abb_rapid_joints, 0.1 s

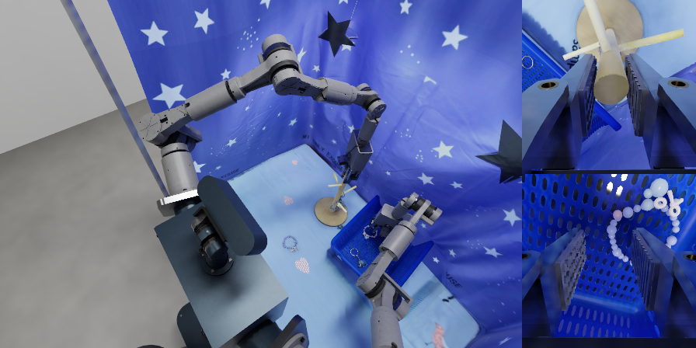R joints -36 114 116 -52 -14 88 165, 580 -79 42, 12 6 -99, -45 89 0, 31. L joints 148 -92 -97 -53 -15 -64 19, 501 106 268, 0 1 -100, 53 85 1, 19. Camera -81 -212 1117, 32 48 -82, 83 -56 0
T_ROB_R: MoveAbsJ [-35.8,113.5,116.2,-52.1,-13.9,88.4,165.1], vmax, fine, tool0;
T_ROB_R: g_MoveTo 31.2;
T_ROB_L: MoveAbsJ [148.1,-92.0,-96.5,-52.9,-14.7,-64.1,19.4], vmax, fine, tool0;
T_ROB_L: g_MoveTo 18.6;

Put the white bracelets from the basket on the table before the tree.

T_ROB_R: MoveAbsJ [-35.9,113.6,117.4,-48.9,-14.5,84.9,164.6], vmax, fine, tool0;
T_ROB_R: g_MoveTo 32.0;
T_ROB_L: g_MoveTo 12.8;
